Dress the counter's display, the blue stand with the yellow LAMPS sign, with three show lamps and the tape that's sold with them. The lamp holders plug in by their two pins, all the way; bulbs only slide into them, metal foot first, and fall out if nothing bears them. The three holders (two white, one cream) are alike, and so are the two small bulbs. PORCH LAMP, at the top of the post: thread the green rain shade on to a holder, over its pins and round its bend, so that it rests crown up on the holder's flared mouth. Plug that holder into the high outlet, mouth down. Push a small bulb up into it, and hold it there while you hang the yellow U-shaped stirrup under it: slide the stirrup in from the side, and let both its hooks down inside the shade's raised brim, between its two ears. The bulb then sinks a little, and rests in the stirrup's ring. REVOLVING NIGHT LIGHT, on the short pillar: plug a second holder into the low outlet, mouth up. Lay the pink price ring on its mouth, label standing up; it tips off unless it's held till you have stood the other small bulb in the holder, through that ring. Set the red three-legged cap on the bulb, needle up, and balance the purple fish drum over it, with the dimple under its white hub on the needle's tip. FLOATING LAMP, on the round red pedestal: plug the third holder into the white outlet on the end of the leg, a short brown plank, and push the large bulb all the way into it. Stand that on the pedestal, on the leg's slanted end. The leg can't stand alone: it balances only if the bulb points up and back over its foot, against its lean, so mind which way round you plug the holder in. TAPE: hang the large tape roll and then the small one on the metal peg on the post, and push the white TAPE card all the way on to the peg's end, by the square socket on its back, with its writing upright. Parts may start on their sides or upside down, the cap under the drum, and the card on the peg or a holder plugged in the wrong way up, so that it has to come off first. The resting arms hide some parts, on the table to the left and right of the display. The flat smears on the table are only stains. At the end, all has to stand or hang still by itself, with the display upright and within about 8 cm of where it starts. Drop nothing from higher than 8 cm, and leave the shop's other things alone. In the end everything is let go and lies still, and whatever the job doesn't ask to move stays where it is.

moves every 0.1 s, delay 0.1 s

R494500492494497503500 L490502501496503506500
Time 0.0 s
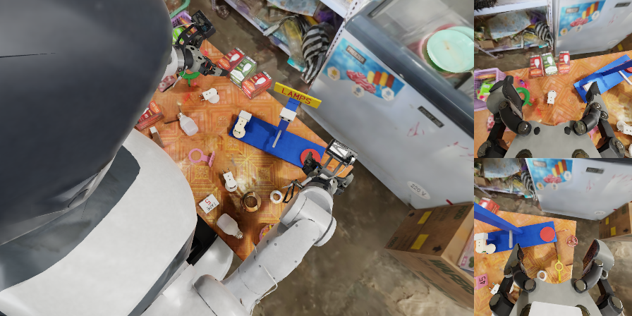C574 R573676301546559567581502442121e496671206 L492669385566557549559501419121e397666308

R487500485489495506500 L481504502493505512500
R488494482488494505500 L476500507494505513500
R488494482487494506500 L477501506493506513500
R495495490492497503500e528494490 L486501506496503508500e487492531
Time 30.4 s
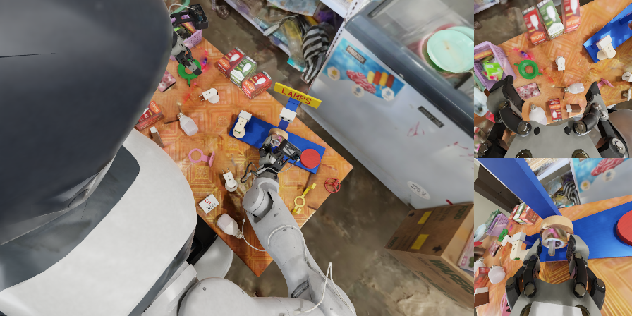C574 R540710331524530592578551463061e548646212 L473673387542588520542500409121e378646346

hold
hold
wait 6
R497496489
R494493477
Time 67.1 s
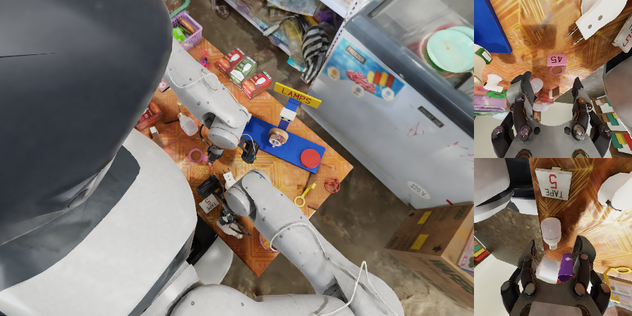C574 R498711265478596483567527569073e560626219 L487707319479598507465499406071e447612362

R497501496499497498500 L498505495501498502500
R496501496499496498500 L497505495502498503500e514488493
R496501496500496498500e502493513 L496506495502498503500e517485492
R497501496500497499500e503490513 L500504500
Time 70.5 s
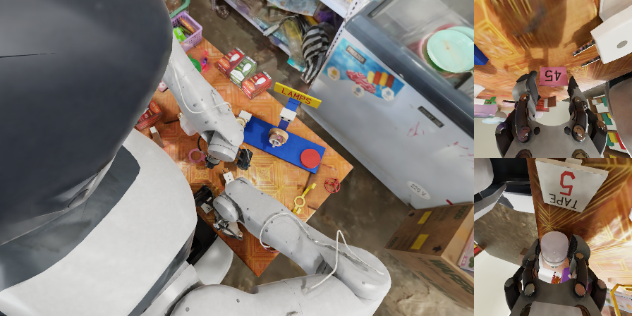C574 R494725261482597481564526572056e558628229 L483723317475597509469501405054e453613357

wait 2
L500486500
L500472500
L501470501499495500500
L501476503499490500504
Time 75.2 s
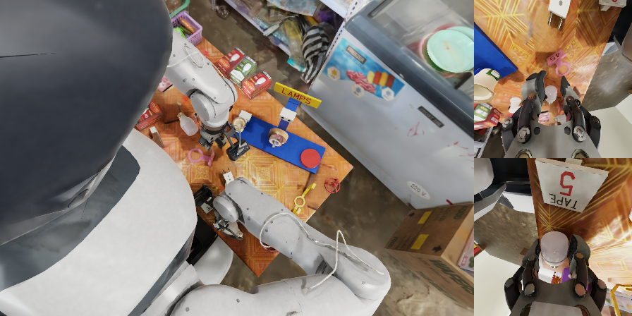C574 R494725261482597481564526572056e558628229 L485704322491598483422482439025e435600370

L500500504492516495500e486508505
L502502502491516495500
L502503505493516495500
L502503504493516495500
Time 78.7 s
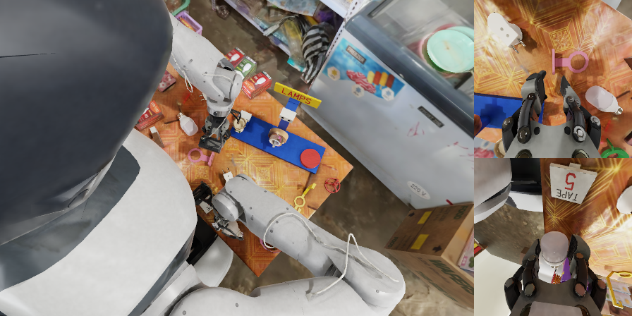C574 R494715261482597481564526572056e561622228 L485716323485586452405501530025e445601366

L497512494500501500500e510502494
L497508498
L498506498
L498507497
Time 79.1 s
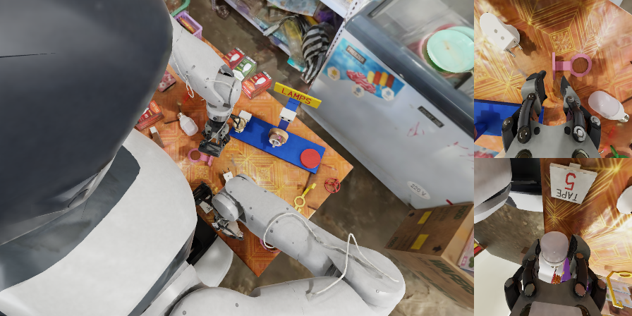C574 R494715261482597481564526572056e561622228 L484719322485587453405500531025e447602364

L498508497
L498507497
L498507496
L499505497e506500496
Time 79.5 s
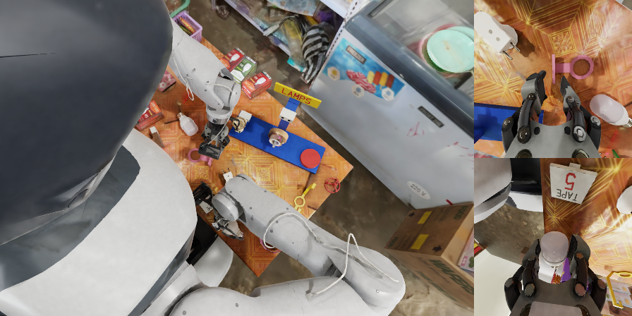C574 R494715261482597481564526572056e561622228 L484721321485587453405500531025e447603364

L499503499500500500494e505498497
L499501501500500500494
L499500501500500500488
L500500501500500500489
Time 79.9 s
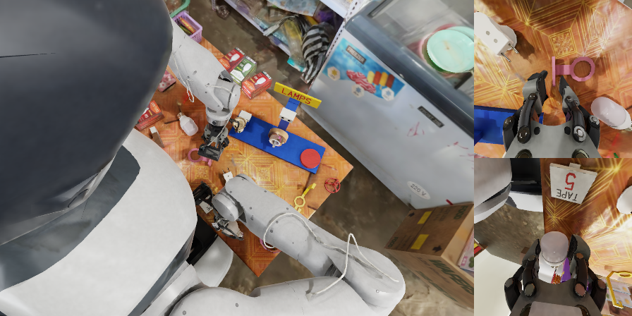C574 R494715261482597481564526572056e561622228 L484721320485587452405501531014e448603363

L500500500500500500490
L499500500500500500493
L499500500500500500495
L499500500500500500495
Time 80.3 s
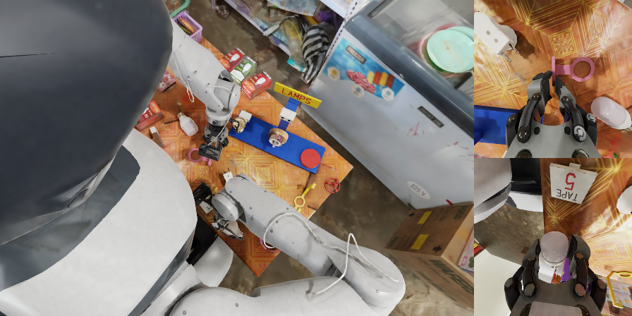C574 R494715261482597481564526572056e561622228 L484721320485587452405501531005e448602364

L499501500500500500495
hold
L499500500500500500504
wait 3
L499486500
L499471500
L503467503500494500500
L506471506500489500500
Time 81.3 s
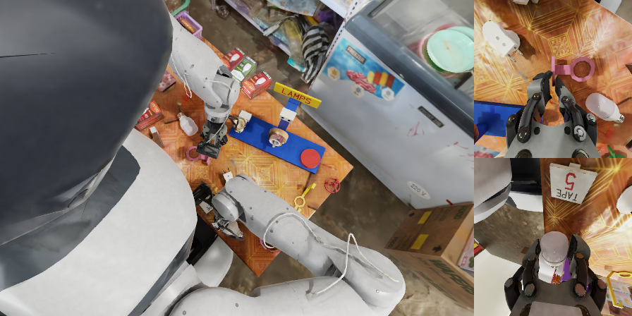C574 R494715261482597481564526572056e561622228 L484713321486587452404500528005e445597366

L505477509500485500500
L506480510500482499500
Re501494505 L505481511500481500500
Re501494506 L506480511500481500500e481483507
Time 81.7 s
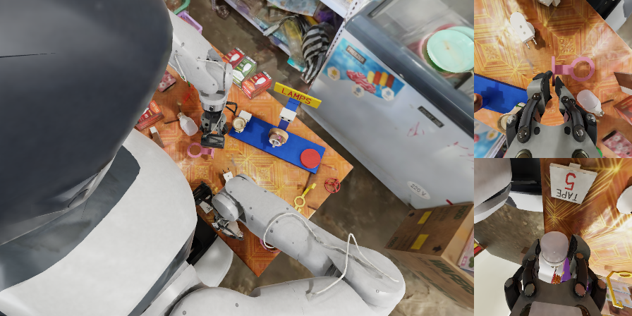C574 R494715261482597481564526572056e561621228 L486705325499587450400500503005e437591370

R503492513506502503500 L506481510500481499500e482482505
R505484525513505507500 L504482512500481500500
R506487519510504505500 L501489507500489501500
R507487518509504505500 L503489507500489500500
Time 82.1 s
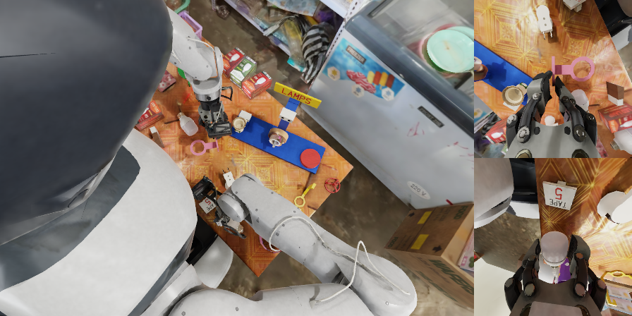C574 R495711268476597493566522572056e562618223 L489698330511587452402500479005e429585372

R505483526513505508500 L504487508500484500500
R507488520510505505500 L502490507500489500500
R507488519509505505500 L502490506500489500500
R506483526513505507500 L504489509500484500500
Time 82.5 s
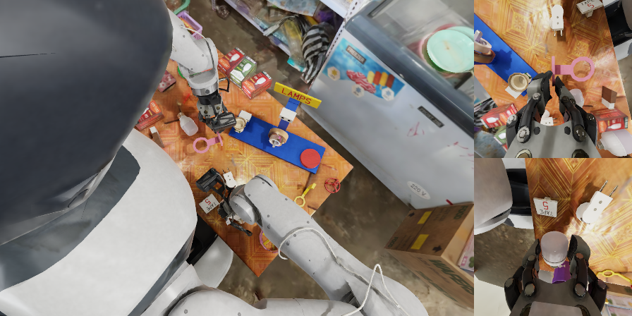C574 R496706276467594508568518572056e563615216 L491694332520587455408501460005e424582373

R507487519510504504500 L502491507500489500500
R507487518510504505500 L501492506499489500500e484500503
R505482526513505508500 L504491509499484500500e480500503
R507488519509505505500 L504493506500488499500
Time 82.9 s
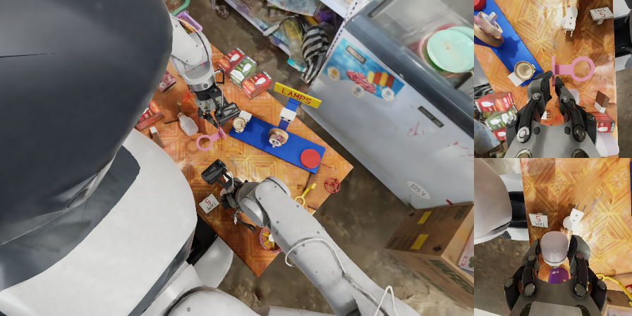C574 R498699286459587527571512570056e563614209 L492691337529587460419500442005e418581374

R508489519509505505500e497504485 L503493505500489499500
R507484526513505507500e496505483 L504492507499484500500
R507489518509504505500 L503494506500489500500
R506489517509504505500 L503495505500489500500
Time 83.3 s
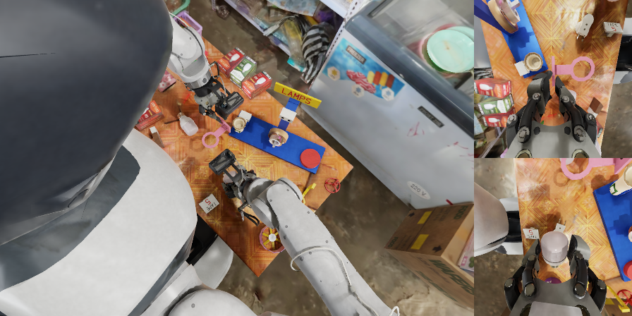C574 R500694295455579541574507567056e562614204 L494688340536587466430501429005e413580374

R506484525513506508500 L504494508499484500500
R507490518508504505500 L502496505499489500500
R507491517508504505500 L503497505500489500500
R506484526513505507500 L505496508500484500500
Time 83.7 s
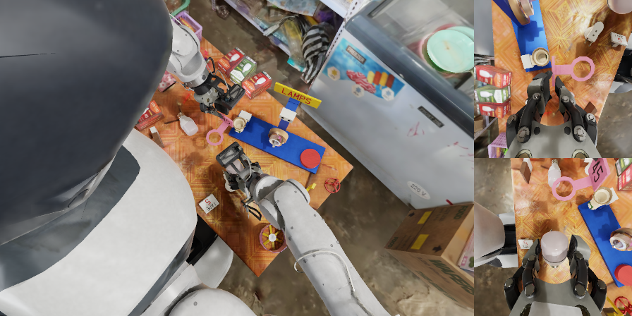C574 R502688304451568555577504563056e561615201 L495687343542587474446501416005e410580375

R506490518509504505500 L503496505500490500500e490506501
R506491518508504505500 L503498505500490499500e491508502
R505486526513505508500 L505500507499484499500
R505491519509504505500 L502500503499489500500
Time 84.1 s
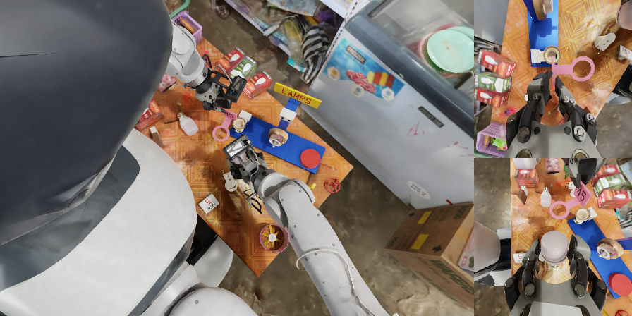C574 R504681314450552569581501558056e561617202 L497686348547587484465502406005e407582375

R504493519508504505500 L503500504499489500500
R504486527513505507500 L504501508499484500500
R503492519509503505500e497513505 L502501504499490500500
R501494519508503506500e497515507 L503501503499490500500
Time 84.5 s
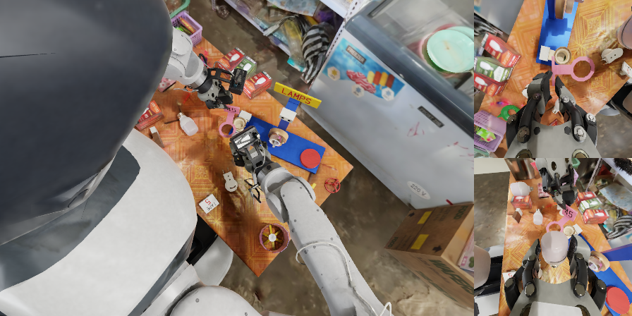C574 R506676323450536579585500553056e560621205 L499687351549587493483501401005e407584375

R502489528512505508500 L505501508500484500500
R501494521509504505500 L503501503500489500500
R499497520508503505500 L503501500499491500500e499510501
R499496524510503506500 L504501504499488500500e499512501
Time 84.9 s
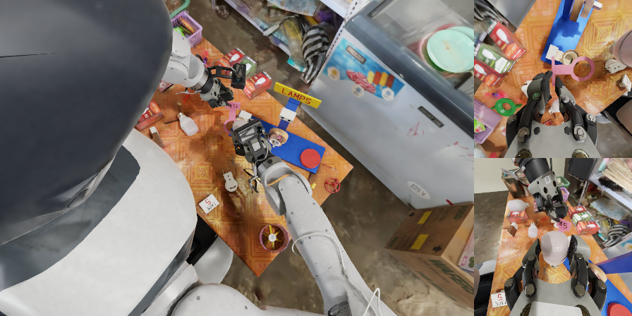C574 R507673331453522585587500549056e559626209 L500687354550587502500502400005e407586375

R499497524509503505500 L504501504499489499500
R498500513505502503500 L502501500499495499500
R498500511504502503500 L502500500499496500500
R499500512505502503500 L502500502500494500500
